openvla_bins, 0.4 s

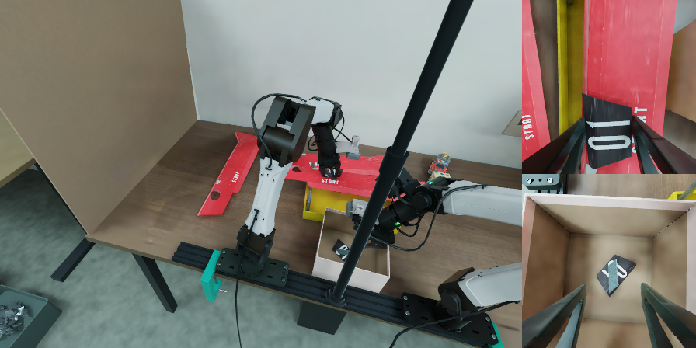R 277 174 736, -48 57 67, 25 -64 73, 55. L 249 -9 899, 36 77 54, -18 62 -76, 48. Camera 725, 0 -74 -67

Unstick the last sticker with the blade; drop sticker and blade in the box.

133 98 107 159 121 143 153 128 128 128 128 128 128 98
